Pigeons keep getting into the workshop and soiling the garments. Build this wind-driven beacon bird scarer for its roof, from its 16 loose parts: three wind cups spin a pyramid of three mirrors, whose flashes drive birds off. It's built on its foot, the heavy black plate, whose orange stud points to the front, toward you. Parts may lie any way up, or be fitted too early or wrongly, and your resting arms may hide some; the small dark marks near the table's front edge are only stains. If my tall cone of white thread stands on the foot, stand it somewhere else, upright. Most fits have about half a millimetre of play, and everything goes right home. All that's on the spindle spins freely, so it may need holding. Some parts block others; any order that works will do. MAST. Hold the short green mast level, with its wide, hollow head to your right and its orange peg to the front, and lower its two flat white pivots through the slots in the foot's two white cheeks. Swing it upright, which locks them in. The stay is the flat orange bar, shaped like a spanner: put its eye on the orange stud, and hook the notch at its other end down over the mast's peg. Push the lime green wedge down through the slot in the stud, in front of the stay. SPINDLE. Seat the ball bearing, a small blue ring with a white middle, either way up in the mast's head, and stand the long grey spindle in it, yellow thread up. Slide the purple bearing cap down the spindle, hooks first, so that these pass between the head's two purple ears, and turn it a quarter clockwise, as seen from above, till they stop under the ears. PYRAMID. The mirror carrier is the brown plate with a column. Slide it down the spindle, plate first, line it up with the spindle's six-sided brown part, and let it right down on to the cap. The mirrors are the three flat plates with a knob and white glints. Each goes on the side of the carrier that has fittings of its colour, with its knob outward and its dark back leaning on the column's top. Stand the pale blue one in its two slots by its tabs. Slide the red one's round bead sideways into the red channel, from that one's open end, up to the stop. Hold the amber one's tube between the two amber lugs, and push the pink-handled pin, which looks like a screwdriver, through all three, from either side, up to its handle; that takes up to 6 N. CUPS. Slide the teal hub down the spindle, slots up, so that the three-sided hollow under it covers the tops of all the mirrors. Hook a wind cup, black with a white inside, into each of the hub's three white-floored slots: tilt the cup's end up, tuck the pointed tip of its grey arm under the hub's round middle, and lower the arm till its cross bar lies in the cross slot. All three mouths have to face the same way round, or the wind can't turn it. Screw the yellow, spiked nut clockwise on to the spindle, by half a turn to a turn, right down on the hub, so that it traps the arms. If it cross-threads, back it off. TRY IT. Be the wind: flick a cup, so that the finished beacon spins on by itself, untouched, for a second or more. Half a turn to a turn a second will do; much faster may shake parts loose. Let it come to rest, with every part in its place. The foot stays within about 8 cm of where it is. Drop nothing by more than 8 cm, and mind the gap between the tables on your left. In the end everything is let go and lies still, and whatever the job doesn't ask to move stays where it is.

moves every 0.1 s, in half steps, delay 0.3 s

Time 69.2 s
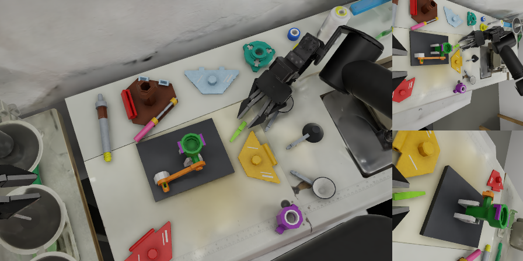C570 R525694325441558444429495570025e595628293 L442617271567571522531500405021e398586175

R497508492
R497508492
R496506494
R498506495
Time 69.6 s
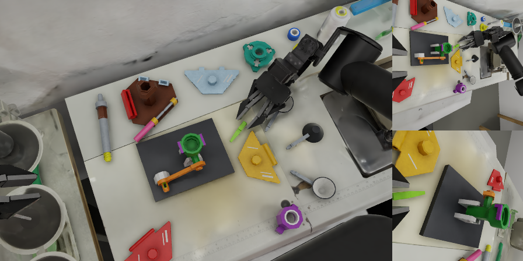C570 R524695325441558444429495570025e594629293 L442617271567571522531500405021e398586175

R498508495
R498506495500500500475
R498504495500500500475
R500502496500500500486
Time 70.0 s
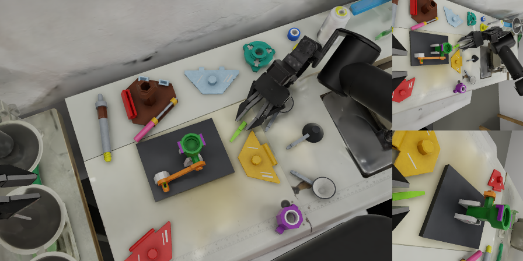C570 R524696324441558444429495570019e594629293 L442617271567571522531500405021e398586175

R502502496500500500490
R502502496498500499490
R499502497498500499490
hold
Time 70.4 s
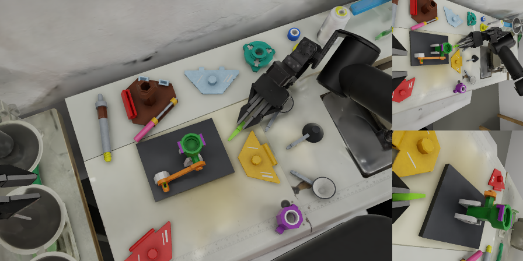C570 R524696324441558444429495570010e594629293 L442617271567571522531500405021e398586175

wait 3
R500482500
R500462500
R503440497507496503490
R506430492514492504490
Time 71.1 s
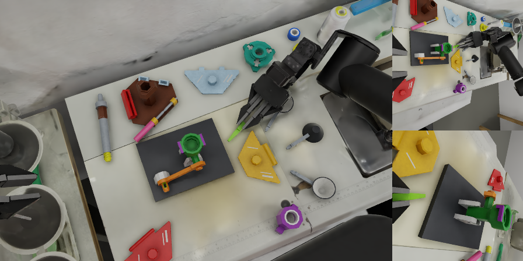C570 R524694324441558443429497571010e598628292 L442617271567571522531500405021e398586175

R522432475531480505490
R535438460547470507490
R541444450554466510490
R540446448556464511491
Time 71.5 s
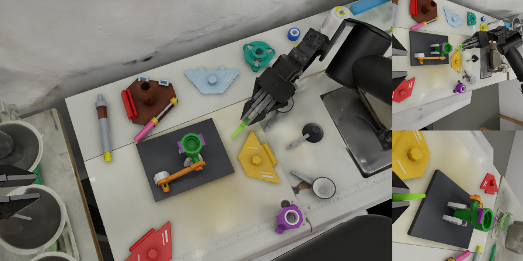C570 R527682320445566448423484562010e610620290 L442617271567571522531500405021e398586175

R529450449554462512490
R516456453553460514490
R499466456550458515491
R489470460549456517491
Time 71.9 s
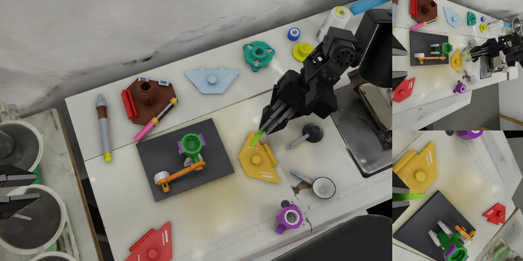C570 R534674312450578463414461533010e623611287 L442617271567571522531500405021e398586175

R475476463547454518491
R468480464545454517491
R460482465544452519491
R461482464541450520491
